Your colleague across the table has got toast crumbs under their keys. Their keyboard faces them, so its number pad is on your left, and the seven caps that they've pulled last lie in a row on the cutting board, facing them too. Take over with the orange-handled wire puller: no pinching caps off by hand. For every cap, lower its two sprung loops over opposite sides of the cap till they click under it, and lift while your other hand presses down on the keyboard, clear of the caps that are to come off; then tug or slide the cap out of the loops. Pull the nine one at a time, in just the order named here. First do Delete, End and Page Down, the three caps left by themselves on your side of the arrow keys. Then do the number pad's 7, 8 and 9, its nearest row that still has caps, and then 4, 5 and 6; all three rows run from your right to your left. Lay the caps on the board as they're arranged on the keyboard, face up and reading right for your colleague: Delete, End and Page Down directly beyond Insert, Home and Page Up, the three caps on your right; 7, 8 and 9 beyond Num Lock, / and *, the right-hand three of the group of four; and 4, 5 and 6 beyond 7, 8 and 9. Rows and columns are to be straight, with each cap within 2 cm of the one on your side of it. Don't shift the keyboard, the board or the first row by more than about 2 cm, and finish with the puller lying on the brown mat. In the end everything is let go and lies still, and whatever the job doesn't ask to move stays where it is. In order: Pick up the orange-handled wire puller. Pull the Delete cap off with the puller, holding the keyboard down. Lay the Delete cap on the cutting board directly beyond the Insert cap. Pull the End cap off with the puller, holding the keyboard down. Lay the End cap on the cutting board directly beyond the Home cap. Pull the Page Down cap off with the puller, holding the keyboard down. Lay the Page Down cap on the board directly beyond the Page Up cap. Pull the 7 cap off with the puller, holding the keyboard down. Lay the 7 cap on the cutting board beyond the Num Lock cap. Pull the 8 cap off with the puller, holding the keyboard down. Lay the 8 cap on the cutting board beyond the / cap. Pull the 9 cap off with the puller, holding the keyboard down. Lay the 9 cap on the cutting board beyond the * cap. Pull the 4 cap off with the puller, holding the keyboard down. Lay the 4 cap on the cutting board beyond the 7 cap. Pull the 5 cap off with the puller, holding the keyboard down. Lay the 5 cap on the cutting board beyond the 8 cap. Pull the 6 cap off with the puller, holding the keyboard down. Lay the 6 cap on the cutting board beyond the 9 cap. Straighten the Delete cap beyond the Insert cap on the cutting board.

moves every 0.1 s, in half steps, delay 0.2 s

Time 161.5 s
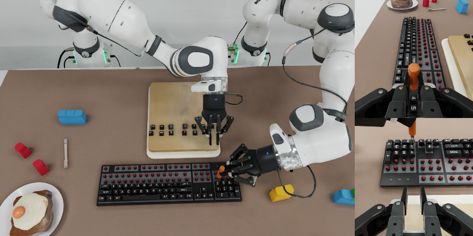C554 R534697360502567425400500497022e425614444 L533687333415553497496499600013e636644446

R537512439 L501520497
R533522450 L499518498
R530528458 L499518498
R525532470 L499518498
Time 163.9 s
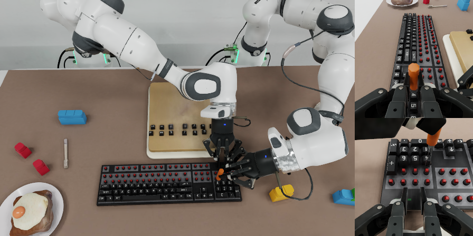C554 R540710348502568427400498496022e434632440 L533692333415553496495499600013e636645445

R507510496
R504510500
R504510500
R503510501
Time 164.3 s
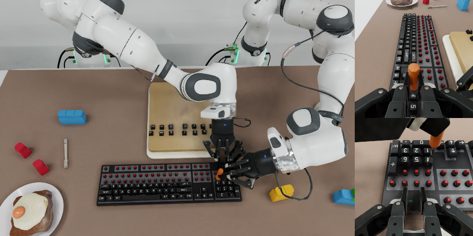C554 R541710347503567426400499495022e434632440 L533692333415553497496499600013e636645445

R503510501
R503510501
R503514501 L504500498
R503518501 L504500500
R503522501 L504500500
R503526501 L504498500
R501526502 L504494500
R502526504 L504488500
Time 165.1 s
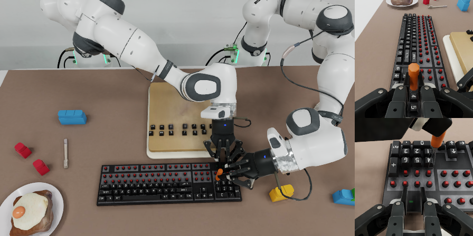C554 R541710347503567425400499495022e434632440 L533692333415553497496499600013e635645445

R500526504 L504480500
R500526504 L504470500
R500526504 L504460500
R500526504 L504452500
